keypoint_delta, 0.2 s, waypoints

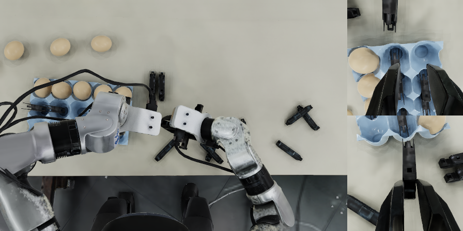R 30 821 123, -79 57 20, 25 1 97, 13. L -68 784 114, 7 100 2, -17 3 -99, 29. Camera 864, 6 98 17, 100 -6 0

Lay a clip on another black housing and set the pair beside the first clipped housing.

R500500500504501513497500487 L504504494451496510444497502
